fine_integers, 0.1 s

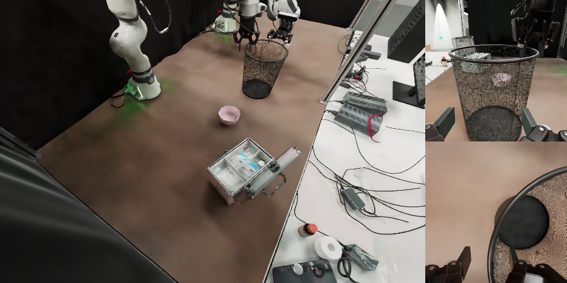R 457 -152 253, 6 4 -100, 96 27 7, 54. L 564 74 221, 2 -98 -18, -100 -2 0, 88. Camera 824 -1099 768, -30 49 -82, 85 53 1
45720,-15242,25307,18791,24887,1064,5431,56437,7394,22050,13566,-13282,11299,8802

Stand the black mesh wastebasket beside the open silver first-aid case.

46023,-15338,24806,18598,24692,702,1460,56436,7392,22039,13562,-13271,11311,8763
